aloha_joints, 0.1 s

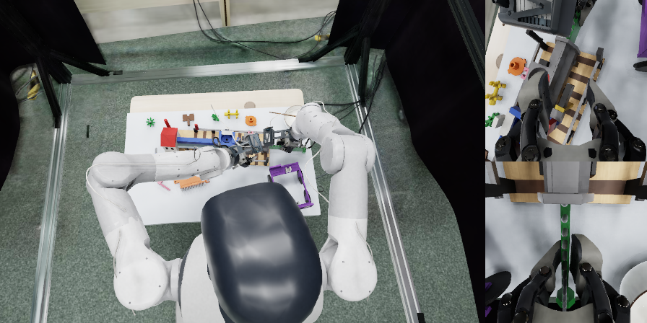R joints 19 -86 -88 -69 5 -44 -7, 486 -177 35, -2 31 -95, 99 -10 -6, 9. L joints 2 -65 32 -98 20 9 -8, 449 -51 108, 39 -67 -63, -92 -29 -27, 43. Camera 9 16 1235, 33 -2 -94, -5 -100 0
[0.040, -1.135, 0.555, -1.705, 0.342, 0.162, -0.136, 0.34, 0.328, -1.496, -1.543, -1.205, 0.087, -0.764, -0.119, 0.07]

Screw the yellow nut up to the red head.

[0.040, -1.135, 0.555, -1.705, 0.342, 0.162, -0.136, 0.35, 0.325, -1.509, -1.538, -1.200, 0.106, -0.764, -0.106, 0.00]
